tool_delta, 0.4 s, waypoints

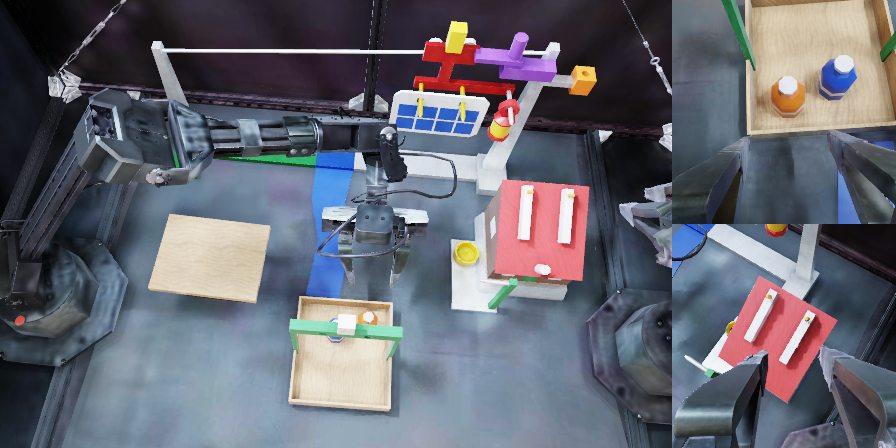R 372 547 305, -36 68 64, 87 0 49, 33. L 71 760 284, -1 71 -70, -100 5 6, 50. Camera 838, 2 90 44, 100 -2 0

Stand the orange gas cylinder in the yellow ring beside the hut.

R500500500500500500501 L504502565491503499495
